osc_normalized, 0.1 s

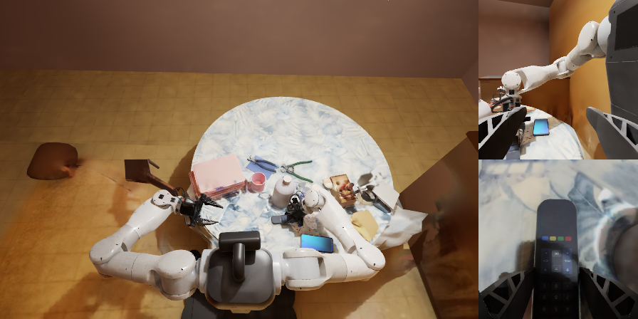R 317 -265 18, -2 43 -90, 100 6 0, 44. L 256 86 273, -33 -94 8, -94 33 -1, 64. Camera -153 5 1337, 54 -2 -84, -4 -100 -1

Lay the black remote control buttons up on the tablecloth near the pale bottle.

[0.000, 0.000, 0.000, 0.000, 0.000, 0.000, 0.15, 0.000, 0.000, 0.000, 0.000, 0.000, 0.000, -0.57]
